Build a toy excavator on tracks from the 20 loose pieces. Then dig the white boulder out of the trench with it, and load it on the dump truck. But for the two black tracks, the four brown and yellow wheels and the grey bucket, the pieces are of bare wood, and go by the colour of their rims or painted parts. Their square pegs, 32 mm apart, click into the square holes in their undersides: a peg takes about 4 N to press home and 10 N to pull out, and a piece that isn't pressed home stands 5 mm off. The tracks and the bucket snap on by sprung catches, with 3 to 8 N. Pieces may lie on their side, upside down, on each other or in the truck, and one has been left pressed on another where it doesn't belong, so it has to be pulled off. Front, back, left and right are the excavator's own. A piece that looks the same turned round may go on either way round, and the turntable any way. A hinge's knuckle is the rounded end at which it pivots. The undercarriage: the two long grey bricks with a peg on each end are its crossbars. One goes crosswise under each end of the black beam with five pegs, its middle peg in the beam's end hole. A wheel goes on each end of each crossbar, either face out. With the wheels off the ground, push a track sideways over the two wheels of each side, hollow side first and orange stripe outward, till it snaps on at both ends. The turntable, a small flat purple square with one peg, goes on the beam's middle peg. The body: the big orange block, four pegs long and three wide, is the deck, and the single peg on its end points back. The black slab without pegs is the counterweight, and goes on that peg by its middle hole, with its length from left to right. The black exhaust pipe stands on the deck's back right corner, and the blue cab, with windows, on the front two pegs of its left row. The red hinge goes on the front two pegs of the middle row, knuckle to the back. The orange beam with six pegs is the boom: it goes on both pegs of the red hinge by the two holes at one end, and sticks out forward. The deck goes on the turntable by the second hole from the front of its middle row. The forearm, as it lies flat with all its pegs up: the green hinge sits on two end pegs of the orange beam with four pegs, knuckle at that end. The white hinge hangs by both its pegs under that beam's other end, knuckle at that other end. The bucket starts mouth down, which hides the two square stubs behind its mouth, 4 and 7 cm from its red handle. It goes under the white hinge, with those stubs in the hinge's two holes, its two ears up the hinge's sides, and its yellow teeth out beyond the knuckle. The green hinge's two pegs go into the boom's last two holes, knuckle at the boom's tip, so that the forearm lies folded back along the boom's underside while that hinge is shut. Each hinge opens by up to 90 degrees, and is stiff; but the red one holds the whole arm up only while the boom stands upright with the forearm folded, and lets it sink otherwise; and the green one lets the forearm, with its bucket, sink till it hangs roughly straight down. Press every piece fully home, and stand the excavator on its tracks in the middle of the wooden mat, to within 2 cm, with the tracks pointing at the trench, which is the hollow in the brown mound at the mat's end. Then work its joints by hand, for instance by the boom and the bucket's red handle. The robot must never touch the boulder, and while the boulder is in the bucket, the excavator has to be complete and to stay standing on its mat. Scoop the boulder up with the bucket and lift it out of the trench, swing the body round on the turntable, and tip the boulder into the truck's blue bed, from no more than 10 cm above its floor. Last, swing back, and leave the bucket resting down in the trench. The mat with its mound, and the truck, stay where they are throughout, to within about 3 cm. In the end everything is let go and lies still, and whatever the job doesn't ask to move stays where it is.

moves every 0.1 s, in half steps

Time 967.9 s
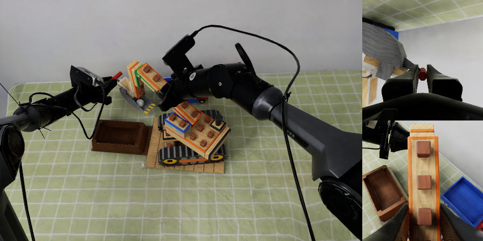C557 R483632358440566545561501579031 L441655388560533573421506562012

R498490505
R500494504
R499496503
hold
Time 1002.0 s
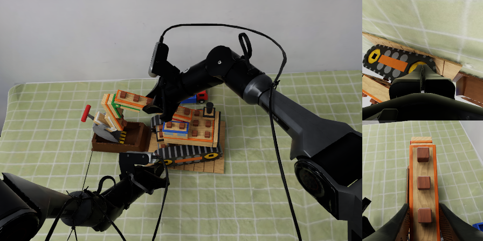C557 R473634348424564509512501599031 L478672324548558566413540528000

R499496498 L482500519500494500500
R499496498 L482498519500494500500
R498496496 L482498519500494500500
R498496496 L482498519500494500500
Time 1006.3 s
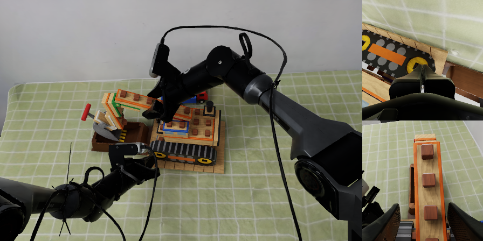C557 R473634347424565507513504599054 L471669327545559567412542522000

R514484507505502502500 L440470462474482492500
R520478506505502502500 L428474469470474492500
R527470505507500501500 L415478478472466497500
R530464504507500501500 L410482482478464501500
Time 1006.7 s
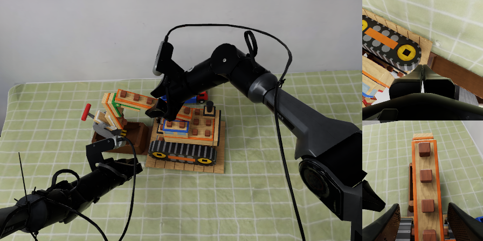C557 R476632348424565508513504599054 L460664324539566564413549503000

R525470502507500501500 L427488486485472505500
R529466502507500501500 L427486490490472507500
R538462500507500501500 L421482491493468508500
R536464501506500499500 L429482494496470506500
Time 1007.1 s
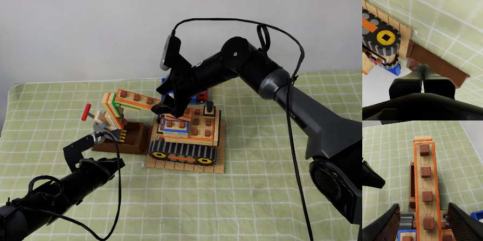C557 R480628347424564508513504599054 L448661323525571566412546485000

R542458500506500499500 L425478495499470507500
R546452499506500499500 L420474495502468510500
R542456500506500499500 L429476495502472508500
R538460502507500501500 L427474494502470510500
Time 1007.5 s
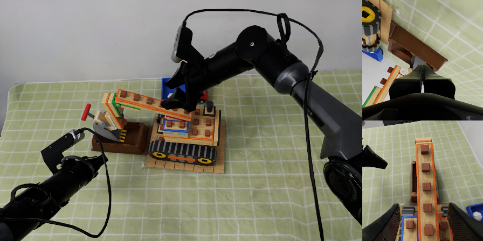C557 R486623346424564507513504599054 L437657323511571570414543470000

R532464503507500501500 L421470493504466509500
R526470503507500501500 L433472494504472509500
R515476504507502501500 L430470493506470508500
R507480506509502500500 L427466490510468507500
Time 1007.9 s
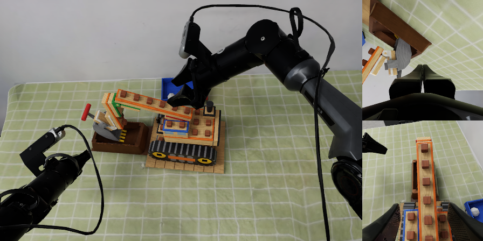C557 R490620346424564507513505599054 L426653322496569572418540458000

R504484505507502501500 L436470490510470507500
R504486505507500501500 L442470489511474508500
R505488506506500499500 L449472491509478509500
R505488506507500501500 L453474489508480507500
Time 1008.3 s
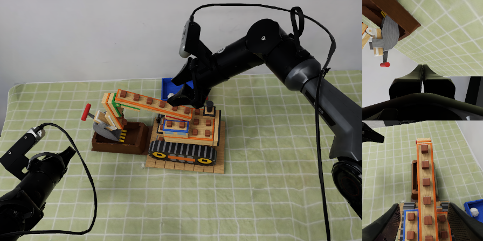C557 R490619346424564507513504599054 L418648321484564575424540449000

R503488507507502501500 L459478488507482506500
R503492505 L467480491506484504500
R502496504 L472482493504486505500
R502500504 L474484492504490505500
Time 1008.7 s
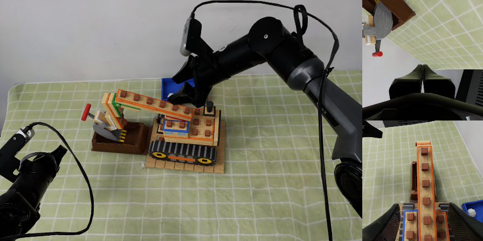C557 R490618346423564508512502599054 L413646321478562575427540445000

R500502504 L477486493504490505500
R500502504 L479486492504490505500
L479486492504490505500
L481486493504492505500
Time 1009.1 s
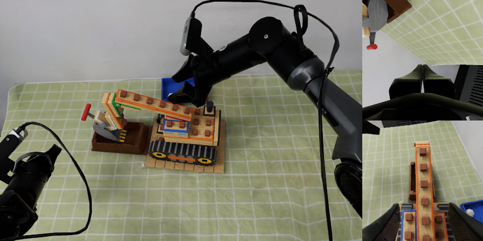C557 R490618346423564509513502599054 L411644320474561575429541442000

L486490493504494503500
L491492495
L491494495
L491496495
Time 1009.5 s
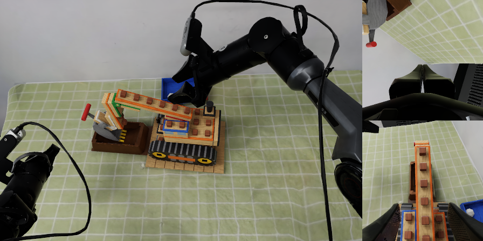C557 R490618346423564509513502599054 L410643320473560575430541442000

L494496496
L494498496
L496500497
hold
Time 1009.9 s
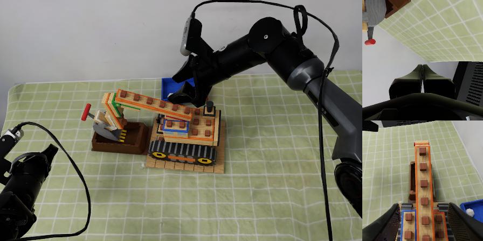C557 R490618346423564509513502599054 L409643320472559576430541442000

hold
hold
hold
hold
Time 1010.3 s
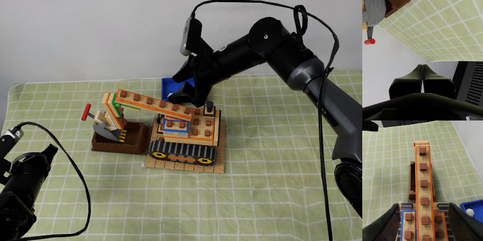C557 R490618346423564509513502599054 L409643320471559576430541442000

hold
hold
hold
hold
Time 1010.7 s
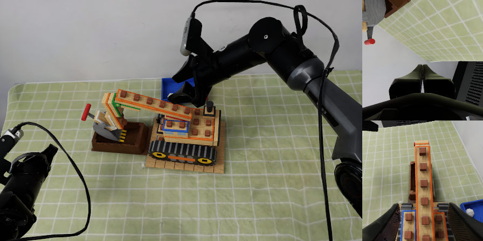C557 R490618346423564509513502599054 L409643320471559576430541442000

hold
hold
hold
hold
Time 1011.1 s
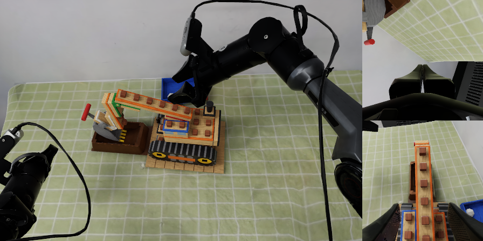C557 R490618346424564509513502599054 L409643319471559575430541442000

done
